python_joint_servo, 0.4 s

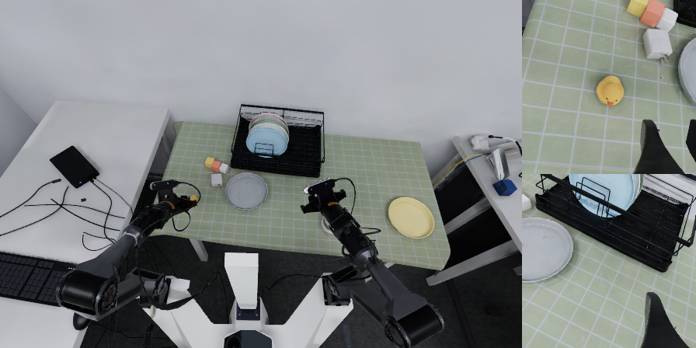R joints 24 49 -31 -28 25 21, 265 -231 264, 80 15 -58, 31 -93 18, 33. L joints -12 65 -28 -2 15 -20, 278 226 175, 63 -17 -76, -1 -98 21, 26. Camera -191 -24 1073, 54 -3 -84, -1 -100 2
right.servo_j([0.418, 0.855, -0.538, -0.494, 0.434, 0.358])
right.gripper.move(0.033)
left.servo_j([-0.208, 1.135, -0.481, -0.040, 0.262, -0.342])
left.gripper.move(0.026)

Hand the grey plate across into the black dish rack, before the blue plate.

right.servo_j([0.515, 1.102, -0.813, -0.415, 0.547, 0.250])
right.gripper.move(0.032)
left.servo_j([-0.270, 1.491, -0.740, -0.221, 0.322, -0.259])
